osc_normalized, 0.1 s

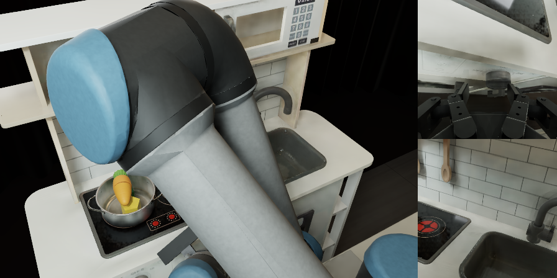R 289 121 -60, 52 -43 -74, 0 -86 50, 56. Camera -113 355 641, 68 -37 -63, -48 -88 0

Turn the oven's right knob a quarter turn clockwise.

[0.001, -0.007, -0.019, 0.000, 0.000, 0.000, -0.32]
